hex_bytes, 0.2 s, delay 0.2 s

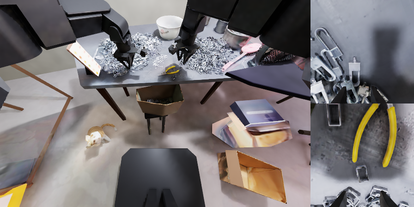R 137 335 451, -4 100 0, -61 -2 79, 33. L -139 348 427, 0 100 0, -25 0 -97, 24. Base. Camera 391, -1 87 50, 100 1 0

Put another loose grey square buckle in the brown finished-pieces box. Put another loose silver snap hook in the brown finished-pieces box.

83B8218607CB853813A6C802803838800800800BEC800800800
